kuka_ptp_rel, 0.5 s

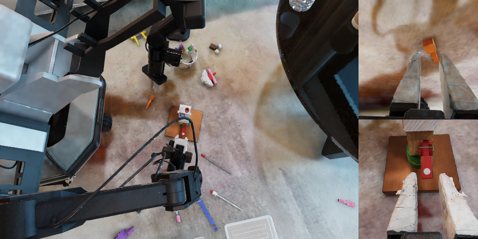R joints 12 147 -72 -67 53 -56, 306 -70 83, 20 91 -37, 97 -23 -2, 22. L joints -17 134 -51 -41 -6 -54, 188 166 56, -13 -32 -94, 70 -70 14, 24. Camera 298 -308 987, 0 33 -94, 100 0 0

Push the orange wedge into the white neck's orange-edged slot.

R: GRIP(21.1)
L: PTP_REL {A1 -1.99, A2 -0.98, A3 0.87, A4 -0.83, A5 3.92, A6 36.07}
L: GRIP(24.8)
